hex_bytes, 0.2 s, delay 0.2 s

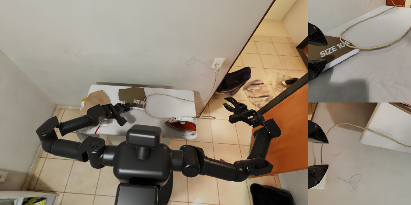R 542 1001 593, -35 48 80, -11 -87 48, 41. L -166 1130 607, 52 68 52, -57 73 -38, 28. Camera 1221, 2 87 50, 100 -2 0

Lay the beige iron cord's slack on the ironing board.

80080080080080080099B7E276B7088057FB804B8B
